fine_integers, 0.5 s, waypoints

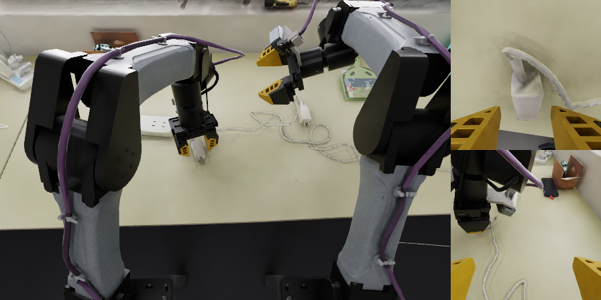R 459 -85 140, 2 91 -42, 100 -3 0, 92. L 324 72 32, -33 -6 -94, 34 -94 -6, 44. Camera 56 4 552, 45 0 -89, 0 -100 0
45936,-8539,13957,-15421,-15021,-9863,9210,32399,7196,3193,-30474,-5459,5327,4441

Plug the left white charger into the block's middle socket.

45930,-8539,13953,-15421,-15019,-9861,9258,33563,7649,1789,-30366,-5544,4137,4326
